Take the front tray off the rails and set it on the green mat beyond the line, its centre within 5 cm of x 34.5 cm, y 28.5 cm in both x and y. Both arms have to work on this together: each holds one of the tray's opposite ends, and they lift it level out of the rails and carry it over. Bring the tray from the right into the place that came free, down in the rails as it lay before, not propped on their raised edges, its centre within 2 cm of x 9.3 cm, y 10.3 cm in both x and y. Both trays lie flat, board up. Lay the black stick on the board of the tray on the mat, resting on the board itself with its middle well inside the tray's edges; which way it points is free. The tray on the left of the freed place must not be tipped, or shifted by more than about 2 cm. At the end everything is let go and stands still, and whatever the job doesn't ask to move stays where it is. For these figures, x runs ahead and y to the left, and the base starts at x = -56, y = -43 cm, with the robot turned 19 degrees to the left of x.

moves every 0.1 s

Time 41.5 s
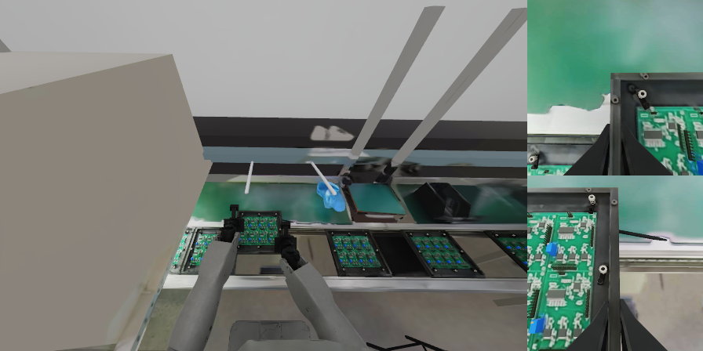C544 R525691333500570571600500500011e573654197 L463691356499570571600501500011e447654210 E500544

R488493525 L488493524501500500490
R489496530 L488495529501500500490
R490498527501500500490 L489498525e486495524
R491495530 L492495529502500499490e486494527
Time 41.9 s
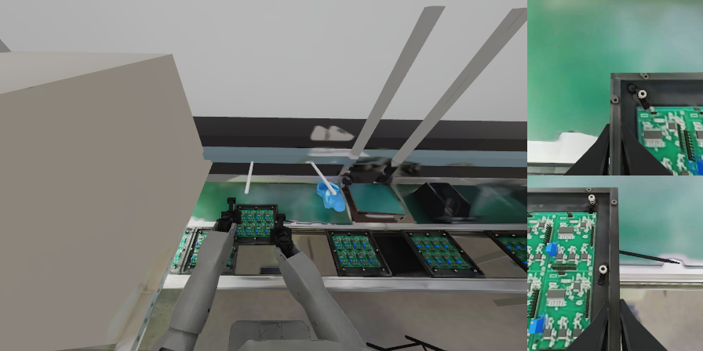C544 R521690342500569572600500500011e569655205 L459689365499570572600501500011e444653218 E500544

R494498534 L491498534
R495501533 L491502532
R495498536501500501490 L492498535501500500490
R495498538502500501490 L493497537
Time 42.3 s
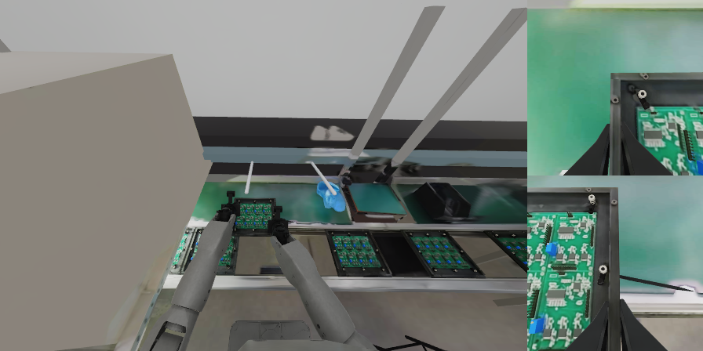C544 R519691356500568573600500500011e565654218 L456690378499569573600501500011e442651231 E500544

R495499535 L493498534502500500490
R495498536502500500490 L493498535
R494499538e497492538 L493499537
R494499535e499492536 L492499534e496487533
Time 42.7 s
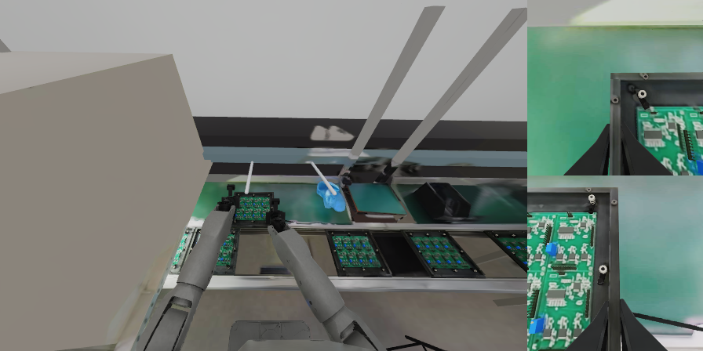C544 R516692369500568574600500500011e562652230 L454691391499568574600501500011e442647243 E500544

R497497537 L493497535502500500490e497486533
R497499539502501500490 L493499538
R496502528 L494502527
R497502525 L496503524
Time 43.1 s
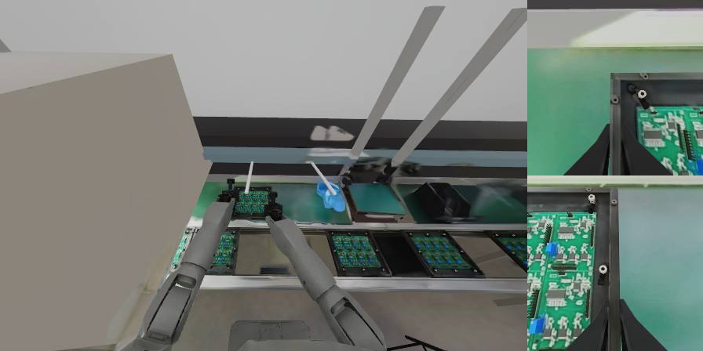C544 R514693380500566575600500500011e560649242 L452691403500566575600501500011e442643255 E500544

R500504524 L498506523
R501505521e502491522 L497506519
R502503517e504492518 L498504515
R503503516 L500505513
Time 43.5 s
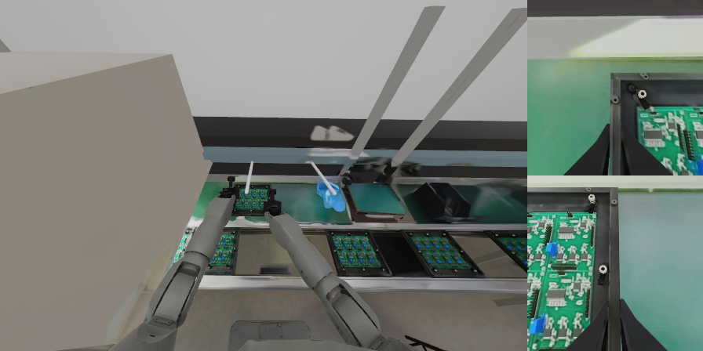C544 R513696387500566575600500500011e560647249 L451694410499566575600501500011e444639262 E500544

R503505511 L499507509
R503506507 L499508505
R502505505 L500507503
R502506504 L500507503
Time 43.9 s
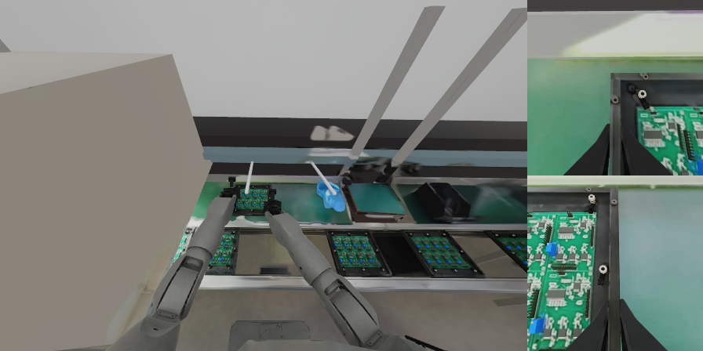C544 R514699389500566575600500500011e559646251 L452697412499566575600501500011e445638265 E500544

R502505504 L499507502
R502505503e506497506 L499506502
R502502503e508497506 L499504501
R503500504 L500503501
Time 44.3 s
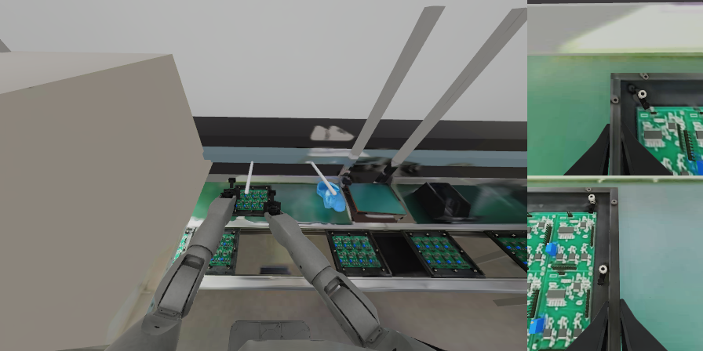C544 R513701389500566575600500500011e560645253 L451699412500566575600501500011e446637266 E500544

R504501503 L500502500
R504500503 L499502500
R504500502 L499502499
R504500502 L499502499
R503500501 L499502499
R503500501 L498502499
R503500502 L499502499
R502500501 L499502499
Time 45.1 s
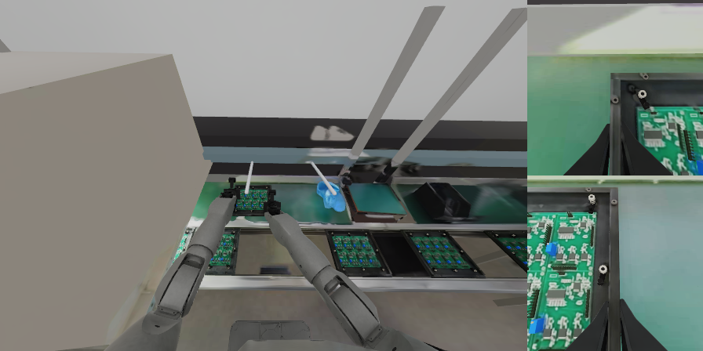C544 R513701390500566575600500500011e560645253 L451699413499566575600501500011e446637267 E500544

R502500501
L499502499
L499501499
hold
L499501498
R501500500500500500515 L499501499500500500515
R501500500500500500515 L500501499500500500515
R501499500500500500514 L500501499500500500514
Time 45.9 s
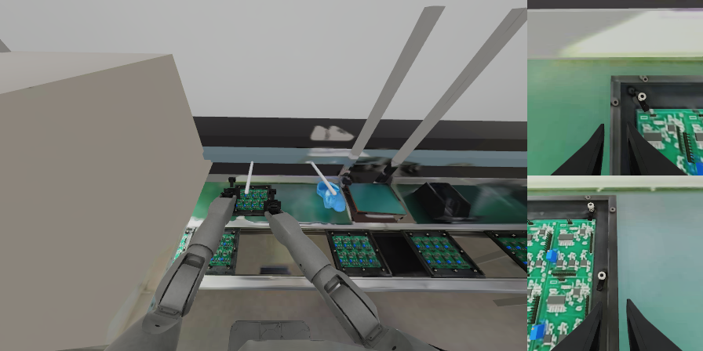C544 R514700392500565576600501499024e560645254 L451699414499565576600501500023e446637267 E500544

R499503496 L500502497
R498505495 L500503497
R499504496 L500503497
R500503497 L500502498
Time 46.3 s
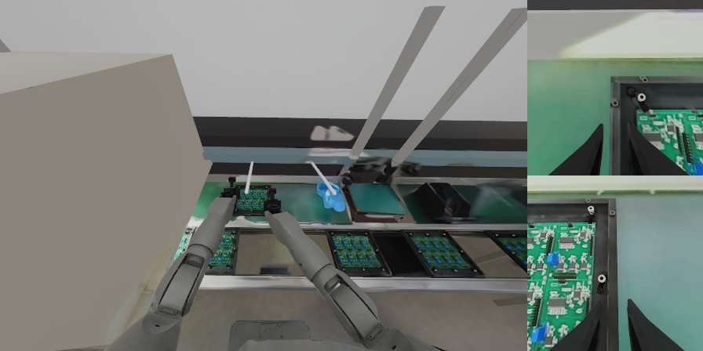C544 R514699392500565576600501499025e560645254 L451698414499565576600501500025e446637267 E500544

R500499497 L500498498
R499495496 L500494497
R500489495500499500500 L500489492
R502486494500498500500 L500487487
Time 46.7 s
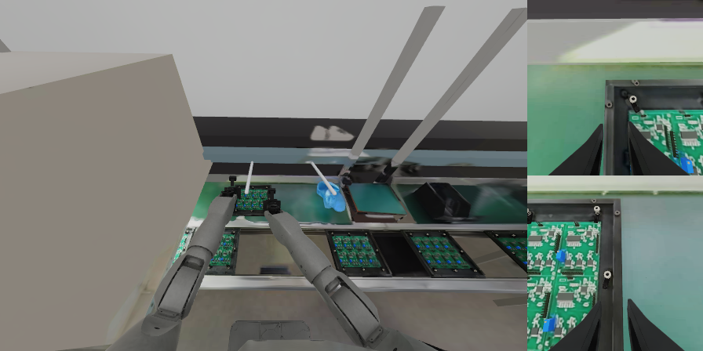C544 R513697390499565576600501501025e561645253 L453694413500565576600501499025e445638264 E500544

R505485491499495499500 L498486476
R507487489498492497500 L497486467
R509492488497488496500 L498489455
R511496487497485496500 L499492448
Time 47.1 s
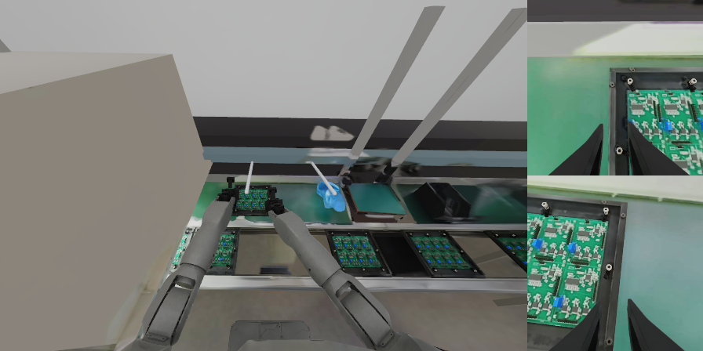C544 R514692386491568573599498514025e570646251 L452687401500564577600501500025e441644251 E500544

R514499487496483495500 L500495442
R518499488496482494500 L501496439
R518498490497482494500 L503496440500500500500
R519495493497482494500 L504496439
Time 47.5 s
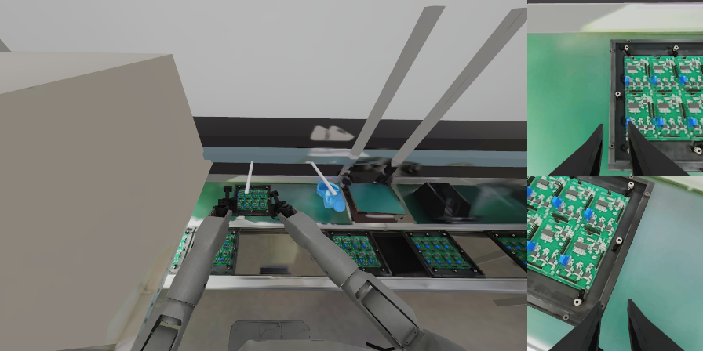C544 R517694379477573564591494540025e586644252 L453683380500564577600501500025e437650230 E500544

R518495493497482493500e549478519 L507499439501500499500
R518495492497482493500e548475520 L510501439
R518494493497482494500 L512503438501500500500
R520493495497482494500 L514502439502500500500e492497441
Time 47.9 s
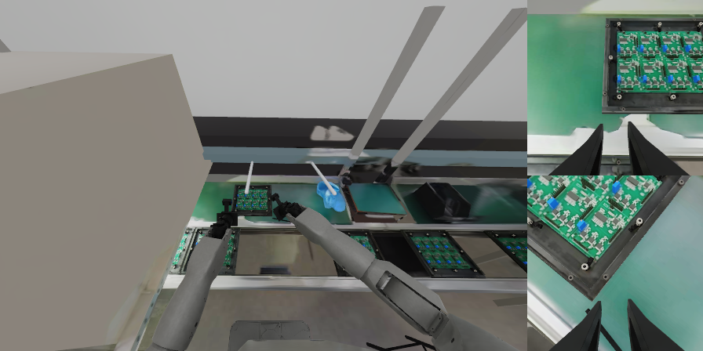C544 R520695373466579551576491564025e603636259 L456682358499562578600500500025e436652209 E500544

R518493495498482494500 L514502440e491494442
R516494493498482494500 L513503440501501500500
R515495493497482494500 L515503441502501500500
R515494493497482495500e526468521 L515503441
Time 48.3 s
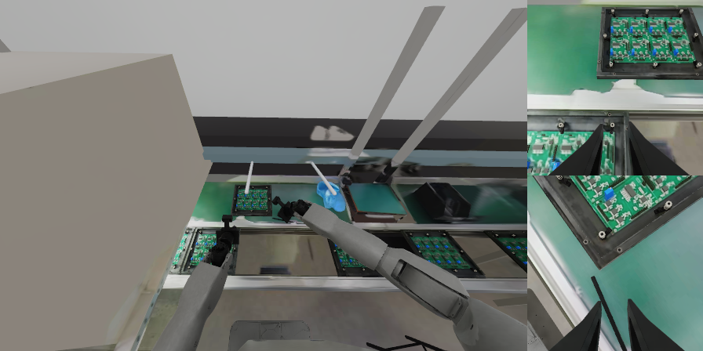C544 R524695366461585536555491583025e614626265 L461681337499559580600500500025e434649188 E500544

R515492496498482495500 L514503445501500500500
R517491497498482495500 L512501450
R515492497498484495500 L510501461501500500500
R512492497498485496500 L507501470
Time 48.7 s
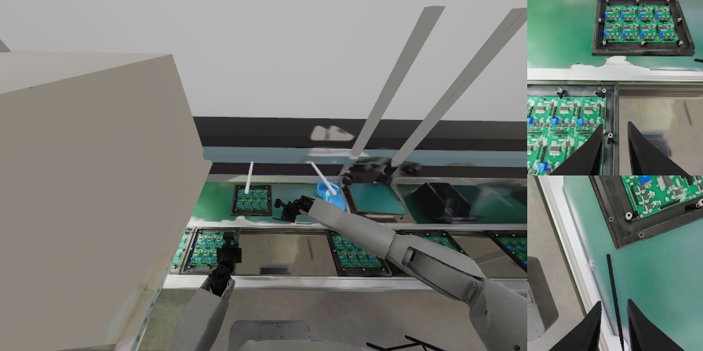C544 R529694362459589521532493594025e620616272 L465682319500558581600500500025e433645172 E500544

R509495497499488497505 L504501483
R507496499499491497505 L501500492
R505496501500495498500 L501498497
R503496502500497500500 L501498499
